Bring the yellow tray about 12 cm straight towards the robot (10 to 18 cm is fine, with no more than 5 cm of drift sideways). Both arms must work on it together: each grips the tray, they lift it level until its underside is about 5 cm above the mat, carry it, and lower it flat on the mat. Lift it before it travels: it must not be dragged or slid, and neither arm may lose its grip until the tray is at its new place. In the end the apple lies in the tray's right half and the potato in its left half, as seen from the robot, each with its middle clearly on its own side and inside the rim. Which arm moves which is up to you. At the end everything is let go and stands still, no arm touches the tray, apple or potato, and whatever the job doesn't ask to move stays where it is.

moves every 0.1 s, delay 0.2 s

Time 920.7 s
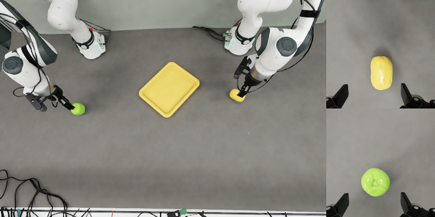C569 R357702333497600498426499567089e316578430 L600704353499600504556497583088e616564444

R504499503503500496500e490506500 L509493508496500500500
R503499502502500497500 L508493507497500500500
R503499501501500497500 L505493505
R504500501 L502493502
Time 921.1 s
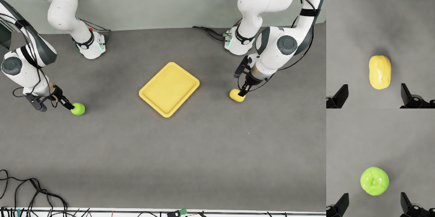C569 R357702333498600500426499567089e316579430 L602704354500600502556498583088e617564446

R504500501 L499495500
R502500501 L497498499
L496501498
L496503498
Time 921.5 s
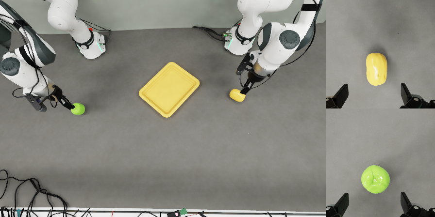C569 R359702334501600500426500567089e314580430 L604701355500600500556500583088e617564450

R498500500 L496503498
R497500500 L497503498
R497500500 L498503498
R497500500 L499503498
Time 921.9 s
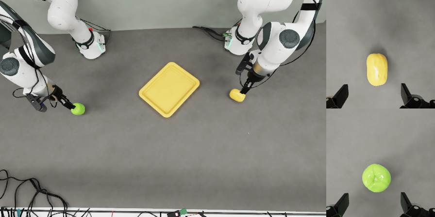C569 R359702334502600500426501567089e313580430 L603701355500600500556500583088e616564451

R497500500 L499503498
R497500500 L499503498
R497500500 L499502498
R497500500 L499501497
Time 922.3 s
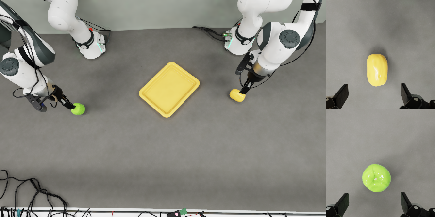C569 R359702334502600500426501567089e313580430 L603702356499600500556500583088e616564450

R497500500 L499500497
R497500500 L499500498
R498500500
R498500500
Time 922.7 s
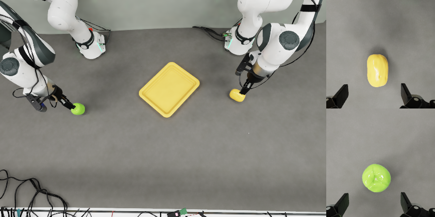C569 R359702334502600500426501567089e313580430 L603702355499600501556500583088e616564449

hold
hold
R498508499 L501507500
R499516499 L502515501
R500529498 L503530501
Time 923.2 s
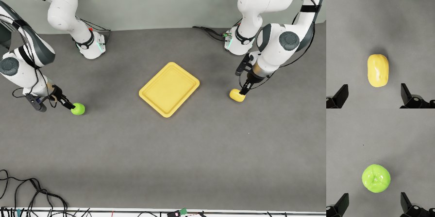C569 R358702334501600500426501567089e314580430 L602702355499600501556500583088e616564448

R504540497 L504543502
R506536497 L504541503
R507535498 L503541504
R507531497 L503537503
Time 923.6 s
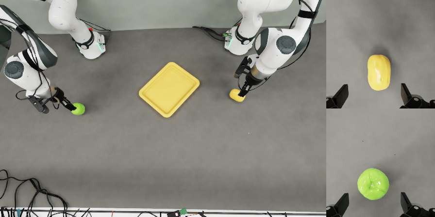C569 R357711334500600500424500565089e314581425 L603712354498600501555501583088e617565440

R506525497 L503528502
R507523497 L504524502
R507521497 L504520502
R508519497 L504516501
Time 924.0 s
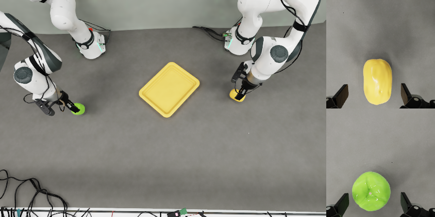C569 R357718334499600500424499565089e315583421 L603721355497600501556500583088e617567430

R509518497500502498500 L503514501
R510517497500502498500 L503512501
R510516496500503497500 L502511501
R511516496500503497500 L503511500
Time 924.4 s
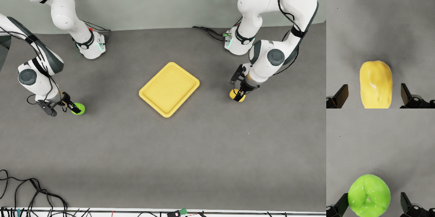C569 R356721334498600500424498565089e315583419 L603725355497600501556500583088e617568426

R511516495500503497500 L503511500
R511514495500503496500 L503508500
R512513495500503496500 L503507500
R512513495500503496500 L504506499
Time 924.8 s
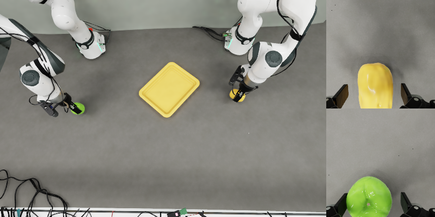C569 R356723334496600500424497565089e316584417 L602727355498600501556500583088e617569423

R512513496500503496500 L504505499
R513512496501503495500 L504503499
R513511496501503495500 L503502500
R514510496501503495500 L503501500
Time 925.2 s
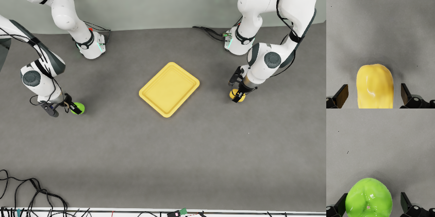C569 R355724334496600500424497565089e316584417 L603729355498600501556500583088e617569422

R514510496501503495500 L503501500
R514510496501502495500 L503501500
R513509497501502495500 L503501500
R511508498500501496500
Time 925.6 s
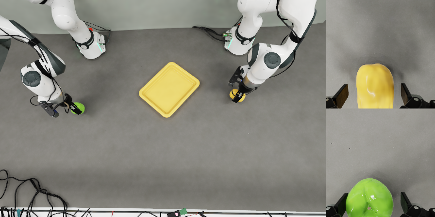C569 R356725334497600500425498566089e315585416 L603729355498600501556500583088e617569421

R507505499
R503502500
hold
R498498500 L499500501
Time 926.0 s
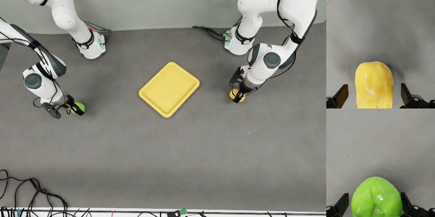C569 R359727333501600500425501567089e312588414 L604729355499600501556500583088e618570421

R497497500
R497497501
R497497501
R497497501
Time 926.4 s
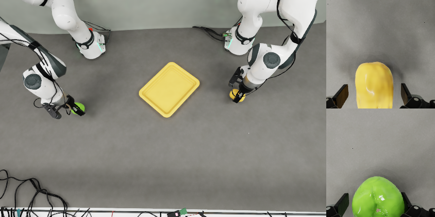C569 R359727333502600500425501567089e312589414 L603729355499600501556500583088e617570421

R497497501
R497497501
R497498501
R497498501
R497498502
R498499502
R499500503
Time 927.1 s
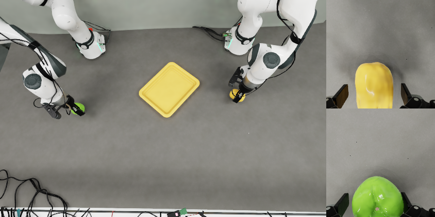C569 R359727333501600500425501566089e312588414 L603729355499600501556500583088e617570421

R500500503
R501501503
R501501502
hold
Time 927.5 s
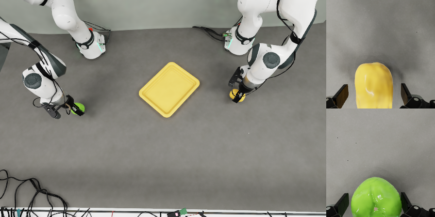C569 R358727333500600500425500566089e313588414 L603729355499600501556500583088e617570421

hold
hold
hold
R501500500501501500460 L500499500500500500460
R501500500501501500460 L500499500500500500460
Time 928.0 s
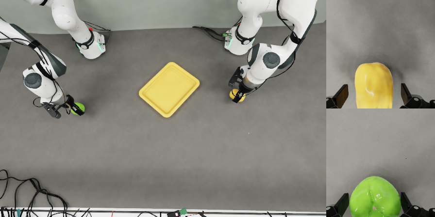C569 R358727333500600500425500566089e313587414 L603729355499600501556500583088e617570421

R501500500501501500460 L500499500500500500460
R501500500501500500460 L500499500500500500460
R500501500501500500460 L500499501500500500460
R500501500501500500460 L500500501500500500460
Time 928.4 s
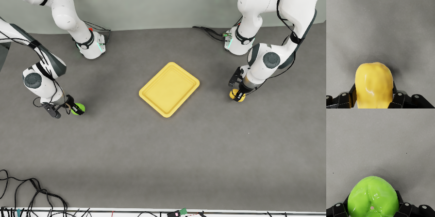C569 R359727333500600499425500567071e313587415 L603729355499600501556500583054e617570421

R500501500501500500460 L500500501500500500460
L500500501500500500460
hold
hold
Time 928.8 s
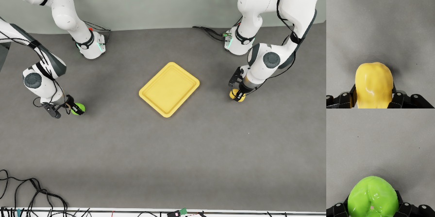C569 R359727333500600500425500567071e313587415 L603729355499600501556500583054e617570421

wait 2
R500495500 L500494501
R501489500 L500488501
R501478500 L500477501
R500467498 L500465501
R497462498 L499458502
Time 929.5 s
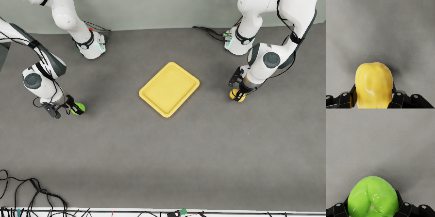C569 R359725334500600502426499568071e313587416 L604729355499600500556500583054e617569423

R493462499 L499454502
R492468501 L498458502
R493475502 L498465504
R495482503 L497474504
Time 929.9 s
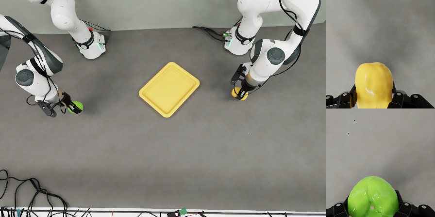C569 R360714332501600501427500568071e313584420 L604719354500600500555500584054e617566431

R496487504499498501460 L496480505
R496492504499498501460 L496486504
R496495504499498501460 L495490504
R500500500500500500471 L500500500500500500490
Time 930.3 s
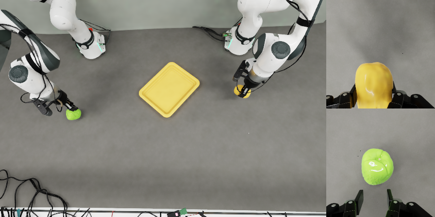C569 R360710332501600501427500568030e314582423 L605714354501600500555500584054e617565437

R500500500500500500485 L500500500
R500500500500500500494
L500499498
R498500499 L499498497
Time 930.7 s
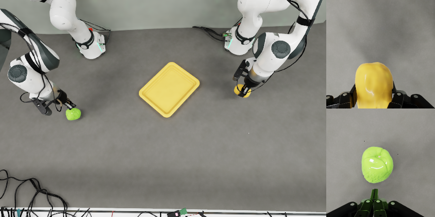C569 R360710333502600502427500569000e314582424 L605714355501600500555499584054e617565438

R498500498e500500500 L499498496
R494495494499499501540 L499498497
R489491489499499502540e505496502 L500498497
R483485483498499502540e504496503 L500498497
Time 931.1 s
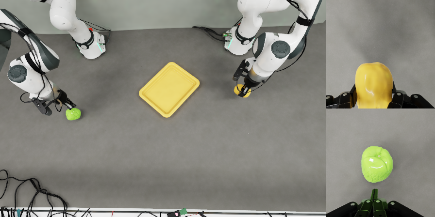C569 R360710333502600502427500569000e314582424 L605714355501600500555500583054e617565438

R479480479498499502540 L500498498
R480480481498499502540 L500498498
R482481484498499502540 L499498498
R486485488499499501540
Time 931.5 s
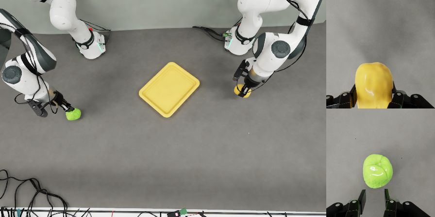C569 R356706328500600501427500569048e314582424 L605714355501600500555500584054e617565438

R488488492499499501528
R491491495499499501516
R493493498
R495495499
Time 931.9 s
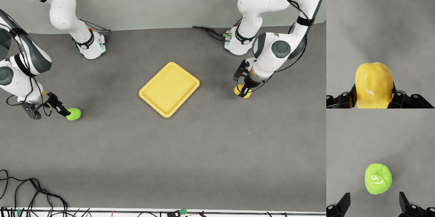C569 R353703325500600500427500569088e314582424 L605713354501600499555500584054e617565438

R495495500
R495495500
R495495500
R495496500
R497498500
hold
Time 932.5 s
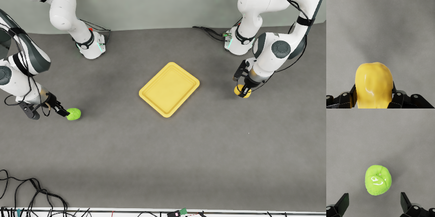C569 R352702324499600499427500568089e314581425 L605713354501600500555500584054e617565438

hold
hold
hold
hold
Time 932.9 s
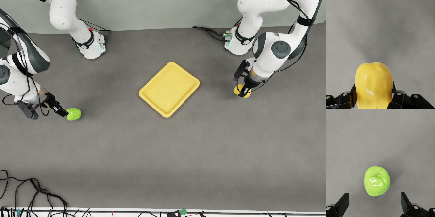C569 R352701324499600499427500568089e315581424 L605713354501600500555500584054e617565438

R502509502
R502516502501500499500
R502531502
R503542500
R505536497
R506536496
R507533495498500498500
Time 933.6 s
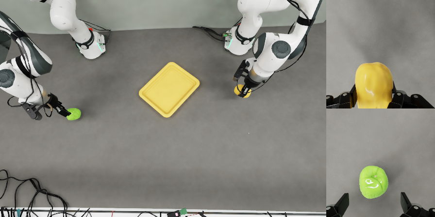C569 R351711327499600502426498568089e315582421 L605713354501600500555500584054e617565438

R507528494
R508528494498501497500
R510528494498501497500
R512526494498501497500
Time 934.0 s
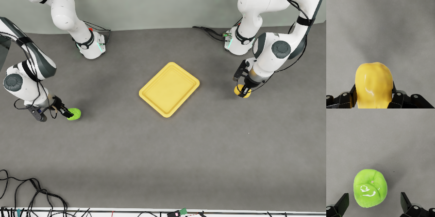C569 R349716327498600502426497567089e315584418 L605713354501600500555500584054e617565438

R513525494498501496500
R513523493498501496500
R511521493498501496500
R511521493498501497500
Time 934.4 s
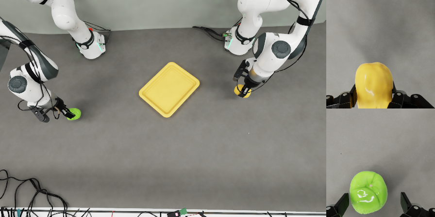C569 R350720327498600502426497567089e314585416 L605713354501600500555500584054e617565438

R511521493498501497500
R511520492498501497500
R512520492498501497500
R511517492498501497500
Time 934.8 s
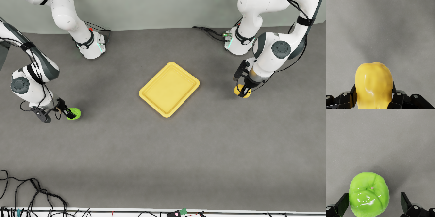C569 R350722327498600502426497567089e314586415 L605713354501600500555500584054e617565438

R511515492498502496500
R511513491498502496500
R510512491498502497500
R510512491498501497500
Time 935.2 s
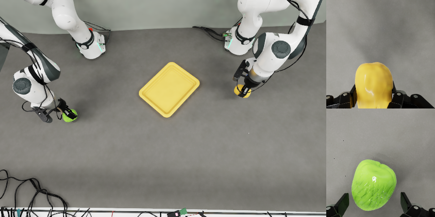C569 R350724327498600502426497567089e313587414 L604713354501600500555500584054e617565438

R510512491498501497500
R510512493499501497500
R510510496500500496500
R508507498500500497500
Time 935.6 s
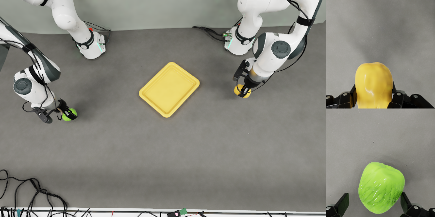C569 R351725326498600500427498568089e312589413 L604713354501600500555500584054e617565438

R505504499
hold
R499498501
R498497501
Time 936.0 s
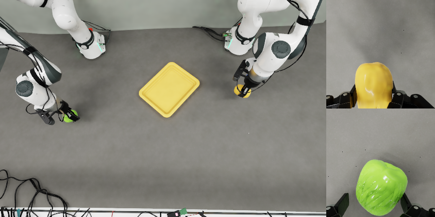C569 R353728325502600500427501568089e310592412 L604713354501600500555500584054e617565438

R497497501
R497497501
R497497501
R497497501
R497497501
R497497501
R497497502
R498498502
R499498502
R500500503
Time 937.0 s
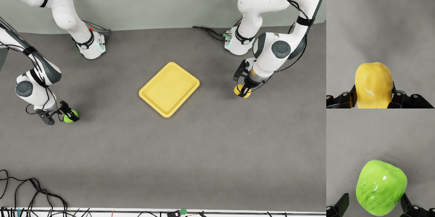C569 R353727324501600500427501568089e310592412 L604713354501600500555500584054e617565438

R501501504
R501501504
R501501503
hold
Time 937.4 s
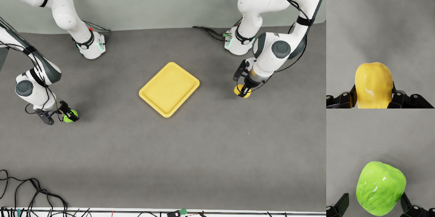C569 R352727325500600500426500568089e310591412 L604713354501600500555500584054e617565438

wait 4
R495500498
R491500496
R489500496
R487500494
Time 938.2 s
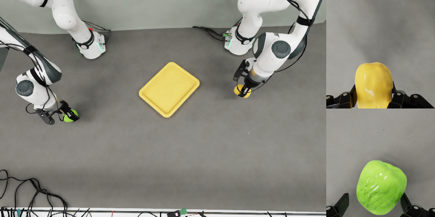C569 R352727325500600500427500568089e310591412 L604713354501600500555500584054e617565438

R487500493
R487500493
R489500494
R489500494
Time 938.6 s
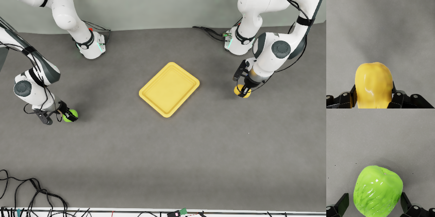C569 R349727324500600500428500569089e310591412 L604713354501600500555500584054e617565438

R489500494
R491501495501497499500
R494501496501498499500
R496501497501498498500
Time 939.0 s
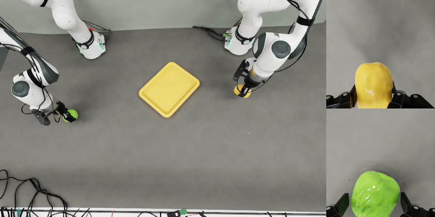C569 R347726323499600499428500569089e309591413 L604713354501600500555500584054e617565438

R497501497501498498500
R497501497501498498500
R498501497501498498500
R499502497
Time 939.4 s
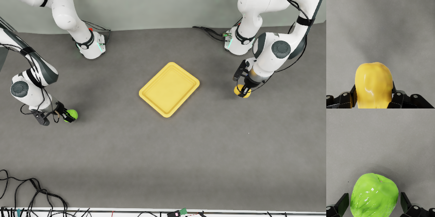C569 R346726323499600499428500569089e309591413 L604713354501600500555500584054e617565438

R501502498
R502503499
R504503499
R504503499
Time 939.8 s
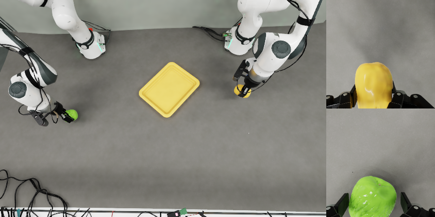C569 R345726323499600500427499568089e309592413 L604713354501600500555500584054e617565438

R504503499
R503502499
hold
hold
